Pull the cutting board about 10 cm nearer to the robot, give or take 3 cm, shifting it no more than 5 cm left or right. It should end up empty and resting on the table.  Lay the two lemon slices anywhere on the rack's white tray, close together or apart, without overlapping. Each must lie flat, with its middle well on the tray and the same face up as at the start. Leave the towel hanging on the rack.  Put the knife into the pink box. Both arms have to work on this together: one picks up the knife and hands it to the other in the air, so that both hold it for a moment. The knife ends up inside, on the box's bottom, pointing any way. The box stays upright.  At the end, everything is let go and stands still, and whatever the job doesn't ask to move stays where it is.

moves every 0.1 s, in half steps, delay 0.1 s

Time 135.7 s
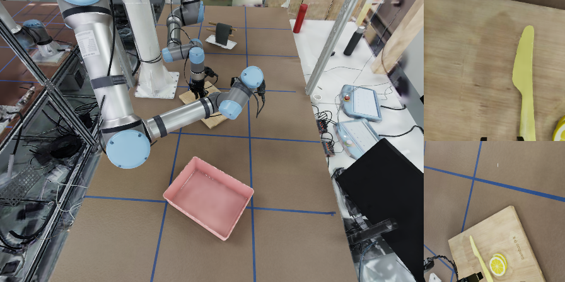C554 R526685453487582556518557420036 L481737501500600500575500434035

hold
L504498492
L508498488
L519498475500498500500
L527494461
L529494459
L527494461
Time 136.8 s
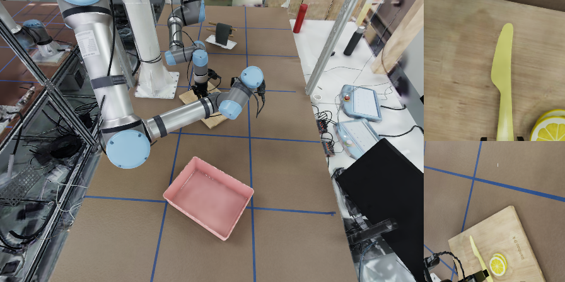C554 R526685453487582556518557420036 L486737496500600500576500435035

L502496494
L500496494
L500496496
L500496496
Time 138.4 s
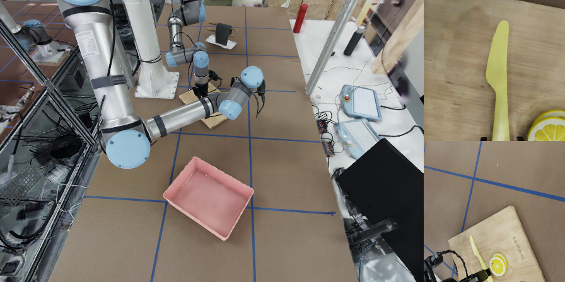C554 R526685453487582556518557420036 L487740495500600500576500435035

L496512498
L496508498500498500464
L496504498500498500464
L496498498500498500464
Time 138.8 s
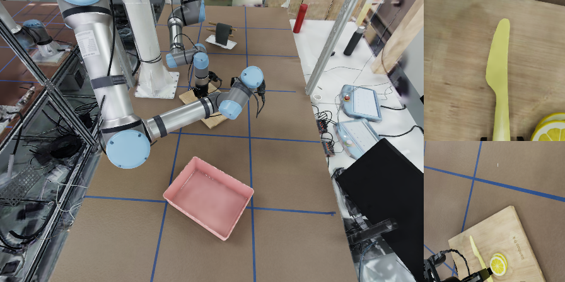C554 R526685453487582556518557420036 L487741495500600500576500435035

L496492500
R500502504 L496474500500500500479
R500502508 L498456500500500500479
R501504522 L502426498498502498479
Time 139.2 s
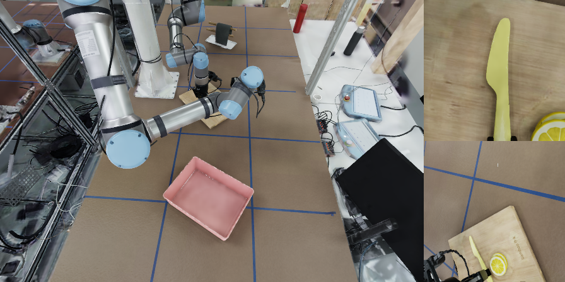C554 R526685453487582556518557420036 L486739495500600500576500435021

R501508534 L508402500496504496490
R502512554 L522396495478518485490
R502514568 L534400495459530473490
R501518588 L546404491443544464490
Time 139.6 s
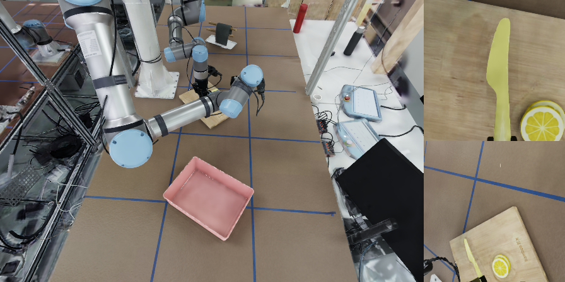C554 R527686458487582556518557420036 L487728494503600495573494432021

R501520604 L554408488431552456490
R502524614 L558408486424556452490
R502524622 L560406486420558450490
R502524616 L562406486420558450490
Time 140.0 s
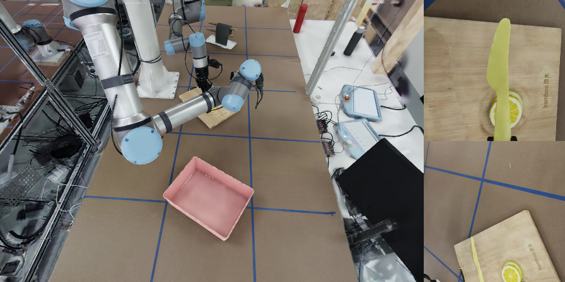C554 R527688470487582556518557420036 L494718492516592464554462425021

R501522610 L560406488420558450490
R501520594 L554414490427552454490
R501516580 L548424492435546458490
R500512562 L538444497451536468490
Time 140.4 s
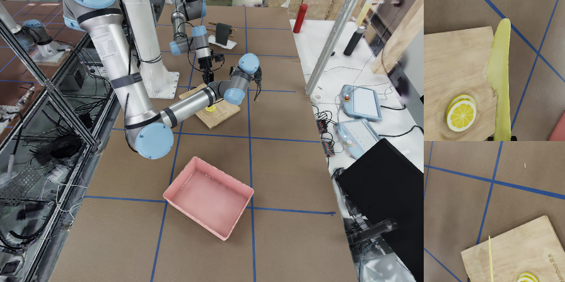C554 R527691482487582556518557420036 L501707489520571433526430433021

R499510546 L528460499463526475490
R499508530 L518476501478516485490
R501506518 L512486504486510490490
R500504510 L506494504494504494490
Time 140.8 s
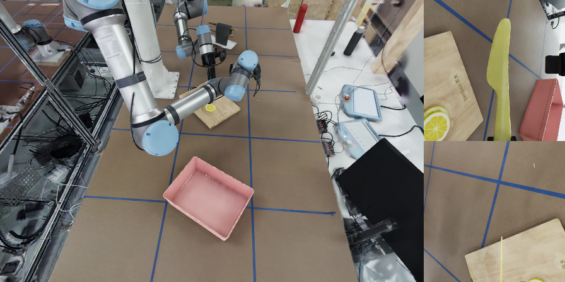C554 R527692487487582556518557420036 L504702489518559421512419443021

R500502506 L504500504
R500502504 L502502504
L502504504
L502504504
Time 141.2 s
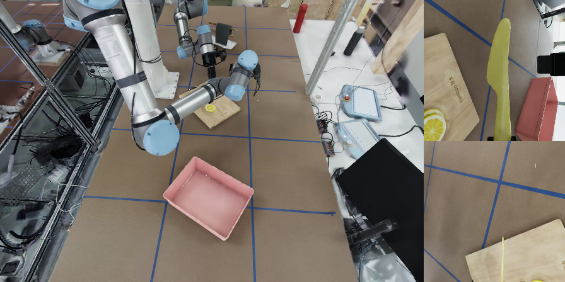C554 R527692488487582556518557420036 L504701489519557420511418444021

L500504504
L500502502
hold
hold
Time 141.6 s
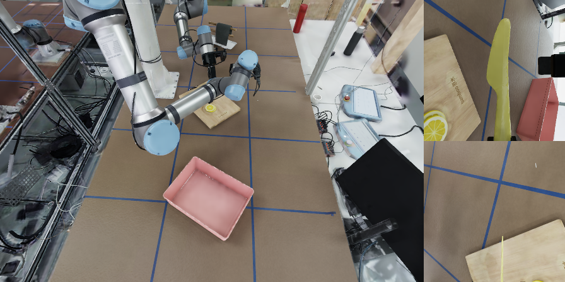C554 R527692488487582556518557420036 L504702489519558420511418443021

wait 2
R498508506
R496516510
R493534524500500500490
R489552538500500500490
R487562544500500500490
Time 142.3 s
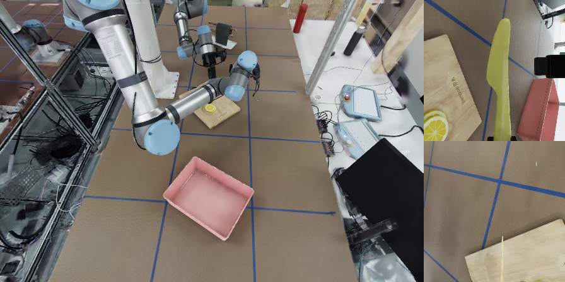C554 R527695490487582556518557420036 L504702490519558421511418443021

R488568548
R487562544
R491554538
R493536526500500500474
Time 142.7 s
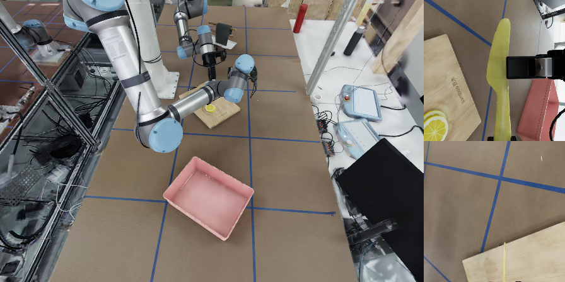C554 R525702495487582556518557420026 L504702489519558421511418443021

R497522516500500500474
R498512508500500500474
R498506504
R500502502500500500486
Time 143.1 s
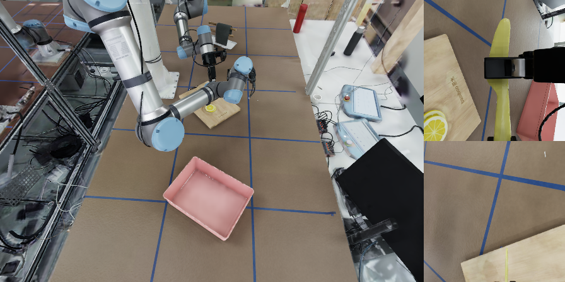C554 R525705497487582556518557420003 L504702489519558420511418443021

hold
hold
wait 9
L500500500500502500515
L500500500500502500515
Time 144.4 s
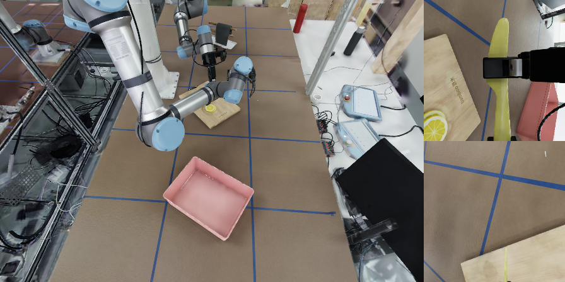C554 R525705497487582556518557420003 L504702489519558420511418443021

L500500500500502500515
L500500500500500500515
L502502502500500500509
L504502502
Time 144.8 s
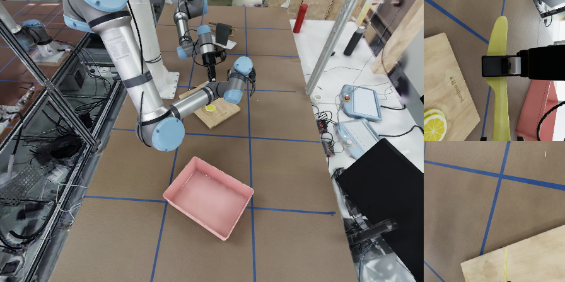C554 R525705497487582556518557420003 L504701489518557420510418444036

L504502502
hold
hold
hold
hold
